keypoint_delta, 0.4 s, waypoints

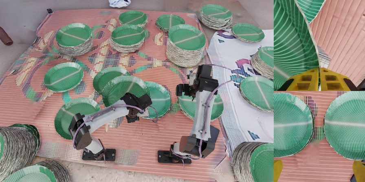R 289 683 460, 1 89 46, 100 2 -6, 94. L -32 811 381, -8 96 27, 20 29 -94, 2. Camera 982, 0 82 57, 100 0 0

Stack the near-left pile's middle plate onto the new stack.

R500500500495500500504500500 L594519531512499503521502496
